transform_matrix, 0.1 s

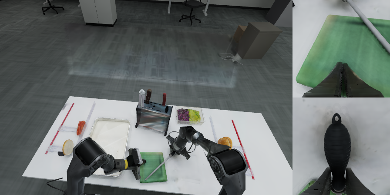R 278 -150 39, -10 13 -99, -72 -69 -2, 18. L 211 24 36, 32 -75 -57, -92 -39 -1, 0. Camera -57 24 897, 66 2 -75, 6 -100 3
right matrix: 0.684 -0.722 -0.102 0.278 -0.710 -0.692 0.130 -0.150 -0.165 -0.016 -0.986 0.039; gripper: 0.018
left matrix: 0.214 -0.923 0.321 0.211 -0.533 -0.386 -0.753 0.024 0.819 -0.010 -0.574 0.036; gripper: 0.000

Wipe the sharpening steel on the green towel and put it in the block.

right matrix: 0.700 -0.709 -0.085 0.323 -0.704 -0.705 0.085 -0.198 -0.121 0.001 -0.993 0.033; gripper: 0.000
left matrix: 0.226 -0.925 0.304 0.207 -0.562 -0.379 -0.735 0.030 0.795 -0.005 -0.606 0.028
